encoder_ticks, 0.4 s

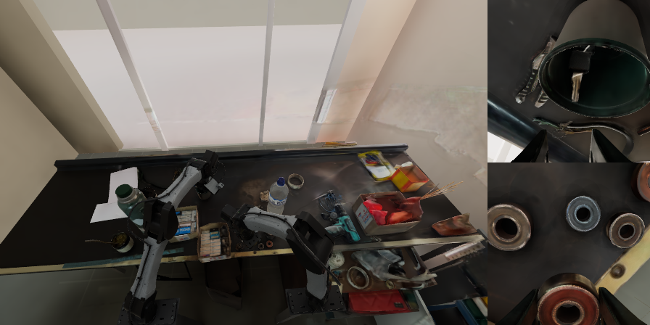R joints 49 107 73 -58 6 101, 227 -77 53, 6 -11 -99, -79 -62 2, 37. L joints -25 139 131 -64 -24 103, 521 145 112, 43 25 -87, -78 59 -22, 29. Camera -91 -37 907, 67 -4 -74, -7 -100 0
2607,3269,2875,1390,2122,3197,37,1769,3635,3542,1323,1777,3220,29

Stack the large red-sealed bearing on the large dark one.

2537,3340,3083,1304,2123,2939,25,1769,3635,3542,1323,1777,3220,30
